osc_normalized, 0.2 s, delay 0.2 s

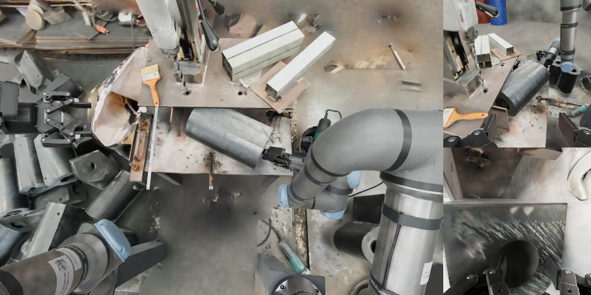R 463 -203 62, 27 88 -38, -13 -36 -92, 56. L 429 282 366, 27 -82 -50, -95 -31 -1, 82. Camera 213 -112 893, 30 8 -95, 10 -99 -5

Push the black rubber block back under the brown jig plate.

[0.006, 0.005, -0.007, 0.004, 0.001, 0.000, -0.30, 0.000, 0.000, 0.000, 0.000, 0.000, 0.000, -0.88]
